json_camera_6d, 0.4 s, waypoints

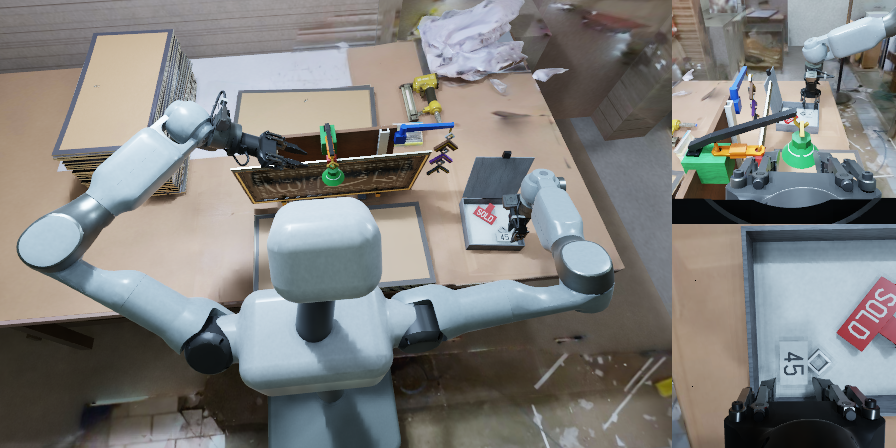R 602 40 1322, 14 47 87, 2 -88 47, 43. L -84 -166 988, 87 16 47, 9 88 -47, 41. Camera 1215, -1 -47 -88
{"right": {"position": [0.602, 0.040, 1.322], "rotation": [-0.990, 0.045, 0.134, 0.023, -0.881, 0.472], "gripper": 0.043}, "left": {"position": [-0.084, -0.166, 0.988], "rotation": [0.488, -0.454, -0.745, 0.092, 0.876, -0.473], "gripper": 0.041}}

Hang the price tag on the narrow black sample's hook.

{"right": {"position": [0.601, 0.045, 1.328], "rotation": [-0.990, 0.038, 0.138, 0.022, -0.912, 0.410], "gripper": 0.044}, "left": {"position": [-0.083, -0.166, 0.988], "rotation": [0.488, -0.454, -0.745, 0.092, 0.876, -0.473], "gripper": 0.041}}
